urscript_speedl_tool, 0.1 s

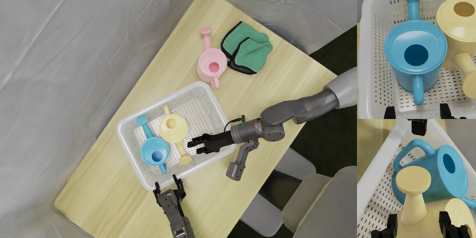R 54 918 -48, -82 49 -28, -57 -71 42, 48. L -40 904 -157, -29 67 69, 92 0 39, 53. Camera 1042, 0 100 5, 100 0 0

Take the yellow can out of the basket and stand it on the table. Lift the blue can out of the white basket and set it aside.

speedl(in_tool([0.000, 0.000, 0.000, 0.00, 0.00, 0.00]), a=5) # right
rq_move(86) # right
speedl(in_tool([0.006, -0.004, 0.002, 0.00, 0.00, 0.00]), a=5) # left
rq_move(69) # left
